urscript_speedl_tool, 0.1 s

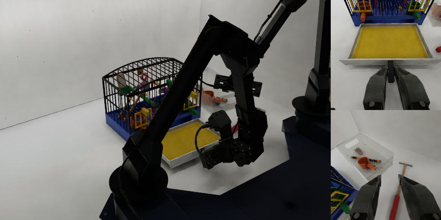R 249 529 1065, 23 52 82, 95 6 -31, 37. L 124 625 823, -43 57 70, 84 -3 54, 12. Camera 668, 0 50 87, 100 0 0

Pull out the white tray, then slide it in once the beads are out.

speedl(in_tool([0.000, 0.000, 0.000, 0.00, 0.00, 0.00]), a=5) # right
rq_move(113) # right
speedl(in_tool([-0.003, -0.082, -0.043, -0.17, -0.08, 0.06]), a=5) # left
rq_move(255) # left
